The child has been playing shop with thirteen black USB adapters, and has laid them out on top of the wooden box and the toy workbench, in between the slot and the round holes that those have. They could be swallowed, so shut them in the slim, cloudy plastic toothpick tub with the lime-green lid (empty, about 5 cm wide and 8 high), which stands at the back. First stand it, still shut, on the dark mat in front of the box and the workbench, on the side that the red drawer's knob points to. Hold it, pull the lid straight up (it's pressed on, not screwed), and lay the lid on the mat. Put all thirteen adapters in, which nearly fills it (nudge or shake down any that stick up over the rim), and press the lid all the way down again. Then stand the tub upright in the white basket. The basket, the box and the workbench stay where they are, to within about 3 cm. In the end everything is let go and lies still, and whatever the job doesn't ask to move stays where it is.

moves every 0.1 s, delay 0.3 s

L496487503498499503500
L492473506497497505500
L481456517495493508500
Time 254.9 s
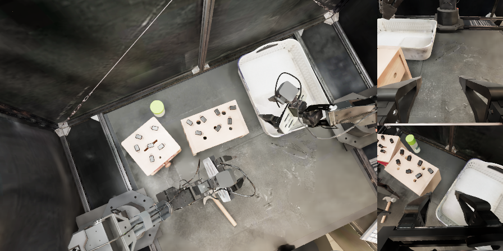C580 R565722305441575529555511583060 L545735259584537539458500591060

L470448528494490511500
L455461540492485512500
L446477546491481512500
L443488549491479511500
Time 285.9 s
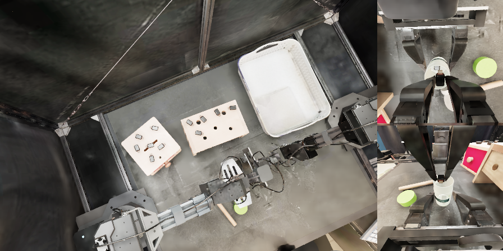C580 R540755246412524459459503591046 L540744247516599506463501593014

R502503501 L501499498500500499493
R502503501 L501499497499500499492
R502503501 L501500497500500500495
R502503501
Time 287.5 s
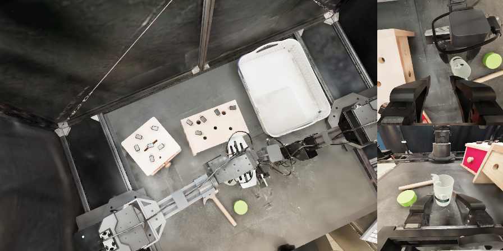C580 R540755246412524459458502591046 L540725266511599502474501597030

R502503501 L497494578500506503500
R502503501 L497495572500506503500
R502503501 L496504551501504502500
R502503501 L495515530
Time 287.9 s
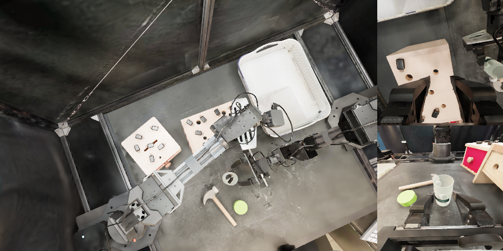C580 R540755246412524459458502591046 L541723293505600499485502599031

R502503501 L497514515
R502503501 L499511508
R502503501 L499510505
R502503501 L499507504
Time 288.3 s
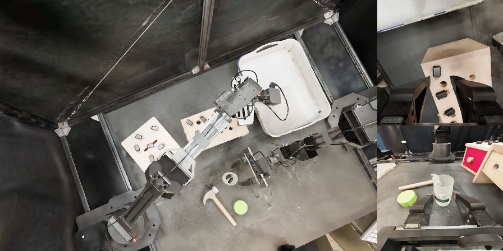C580 R540755246412524459458502591046 L540728308502600498489502599031

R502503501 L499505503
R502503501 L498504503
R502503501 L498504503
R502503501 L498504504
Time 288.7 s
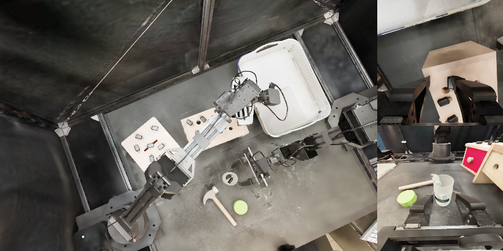C580 R540755246412524459458502591046 L541731309503600499490501599031

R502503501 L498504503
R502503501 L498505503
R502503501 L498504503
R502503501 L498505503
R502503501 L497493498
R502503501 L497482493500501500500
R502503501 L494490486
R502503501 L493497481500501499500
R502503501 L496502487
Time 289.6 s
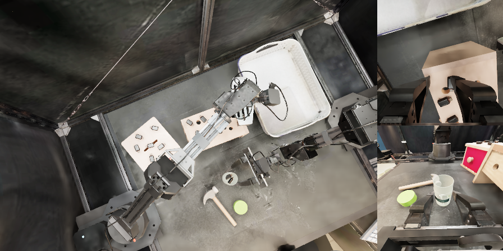C580 R540755246412524459458502591046 L541731308503600499490501599031

R502503501 L497506495
R502503501 L499505498
R502503501 L499505498
R502503501 L499505498
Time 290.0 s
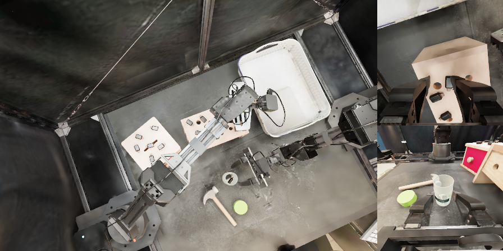C580 R540755246412524459458502591046 L539731304503600500491501600031

R502503501 L499504498
R502503501 L499504499
R502503501 L499505499
R502503501 L499504498
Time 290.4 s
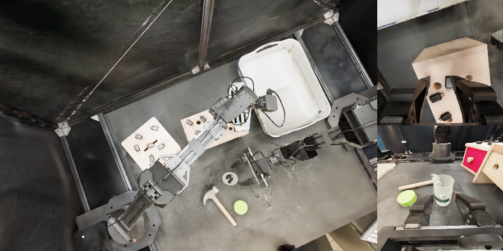C580 R540755246412524459458502591046 L539731304503600500491500600031

R502503501 L499504499
R502503501 L499496499501499499500
R502503501 L499487499502499498500
R502503501 L499479499503499496500
R502503501 L499472499504499495500
R502503501 L499474500504499496500
R502503501 L500478501503500496500
R502503501 L500484501502500497500
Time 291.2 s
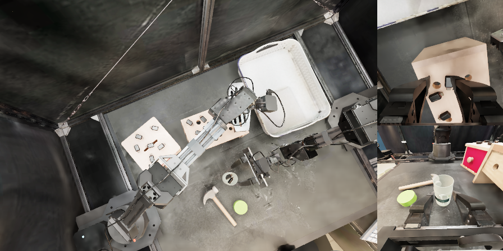C580 R540755246412524459458502591046 L539730304504600501491500600031

R502503501 L500484501503500497500
R502503501 L500484501503500497500
R502503501 L500484502503500497500
R502503501 L499488501
R502503501 L500493501
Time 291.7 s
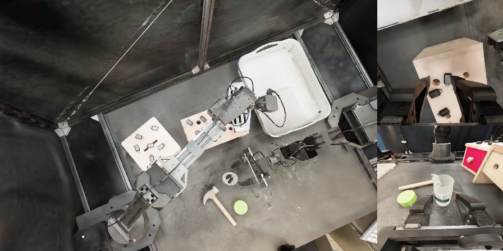C580 R540755246412524459458502591046 L539727304506600502490499600031

R502503501 L500496501
R502503501
R502503501
R502503501
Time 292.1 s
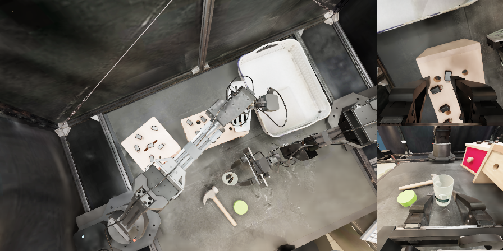C580 R540755246412524459458502591046 L539724304508600504490497599031

R502503501
R502503501
R502503501 L496503493497502503500
R502503501 L491506486495505506500
R502503501 L491512486495505505500
R502503501 L495517488496504504500
R502503501 L498517494498502502500
R502503501 L499517497
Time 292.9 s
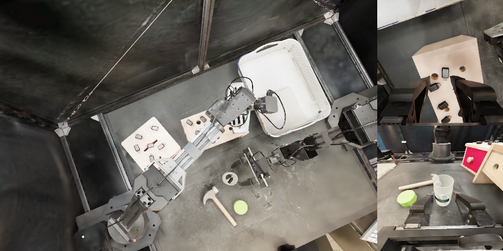C580 R540755246412524459458502591046 L537725302505600501493500600031

R502503501 L500515498
R502503501 L500512500
R502503501 L500509500
R502503501 L499506499
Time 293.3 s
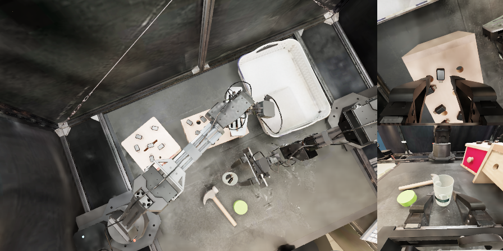C580 R540755246412524459458502591046 L536730300503600499496501600031

R502503501 L499505499
R502503501 L499505499
R502503501 L499504499
R502503501 L499504499
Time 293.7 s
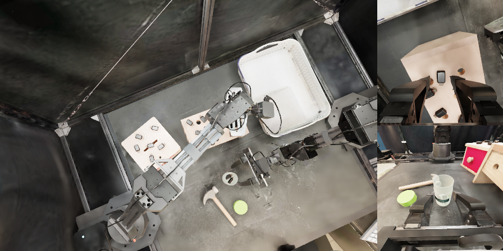C580 R540755246412524459458502591046 L536731300503600499496501600031

R502503501 L499504499
R502503501 L499504499
R502503501 L499504499
R502503501 L500503500
R502503501
R502503501 L500502500
R502503501
R502503501 L500502500
R502503501
R502503501
R502503501
R502503501
R502503501
R502503501
R502503501
R502503501
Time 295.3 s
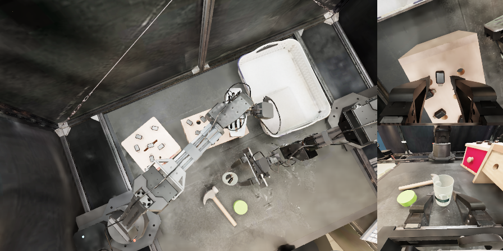C580 R540755246412524459458502591046 L536732300502600498496502600031

R502503501 L500501500
R502503501 L500501500500499499469
R502503501 L500501500500499499469
R501503502 L500500500500500500483
R502503501 L500500500500500500488
R502503501 L500500499500500500488
R502503501 L499500500500499500488
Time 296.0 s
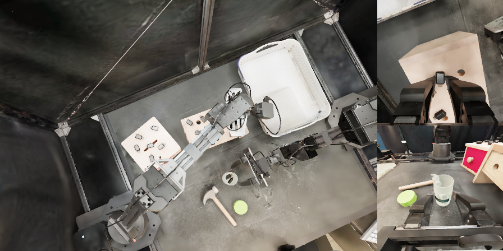C580 R540755246412524459458502591046 L536732300503600499496502600013

R502503501 L500485497
R502503501 L500471495
R502503501 L503471472501495497490
R502503501 L507475450503490494490
R502503501 L510484430503489492490
R502503501 L511493423503489492490
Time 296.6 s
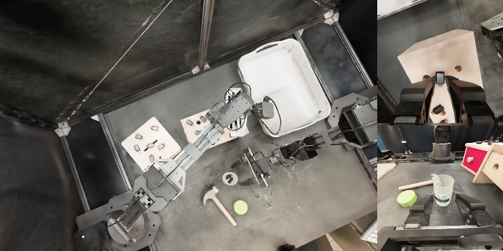C580 R540755246412524459458502591046 L535729298501600497494503600013

R502503501 L508504429502489493490
R502503501 L506510436502490494490
R502503501 L505516443502490494490
R502503501 L505521446502490494490
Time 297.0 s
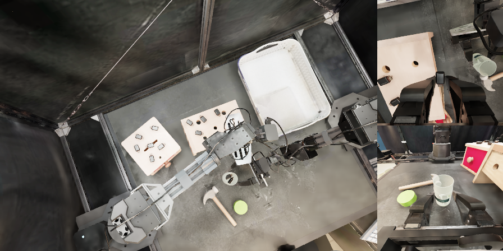C580 R540755246412524459458502591046 L538726276508600501479501598013

R502503501 L505522459501493495490
R501503502 L503522471501496497490
R502503501 L501522487
R502503501 L500522496
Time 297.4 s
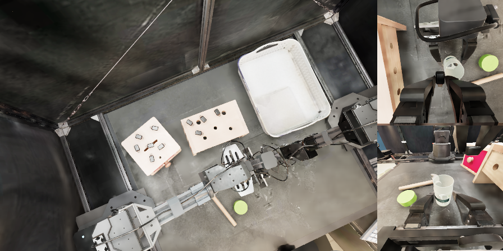C580 R540755246412524459458502591046 L539733255514599504466502594013

R502503501 L501519500
R502503501 L500520500
R502503501 L500515500
R502503501 L500510500
